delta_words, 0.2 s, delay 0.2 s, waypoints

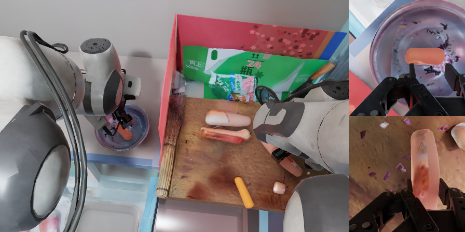R 340 798 338, 0 100 -2, -83 -1 -55, 39. L -182 787 460, -1 100 -1, -67 0 74, 47. Camera 882, 0 85 52, 100 0 0

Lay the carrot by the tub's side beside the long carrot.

R left 65 up 37 away 8 tipaway 1 ccw 20 close 39 L right 0 tipaway 0 open 1
